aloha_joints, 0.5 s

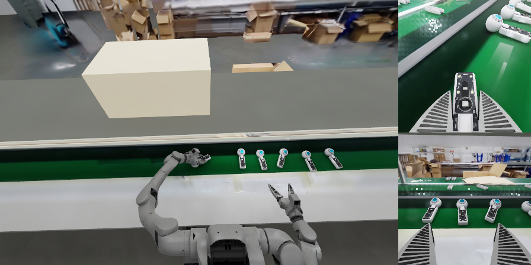R joints -137 -3 48 -150 36 -23 20, 344 -429 160, 93 -1 -36, -1 -100 0, 119. L joints 26 44 51 -86 -33 38 -38, 641 67 23, 36 -61 -70, -86 -51 0, 50. Camera -82 78 1270, 63 1 -78, -2 -100 -3
[0.462, 0.774, 0.891, -1.498, -0.573, 0.666, -0.664, 0.42, -2.384, -0.046, 0.832, -2.626, 0.630, -0.398, 0.350, 0.99]

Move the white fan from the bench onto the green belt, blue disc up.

[0.467, 0.769, 0.895, -1.484, -0.565, 0.648, -0.667, 0.37, -2.384, -0.046, 0.832, -2.626, 0.630, -0.398, 0.350, 0.99]
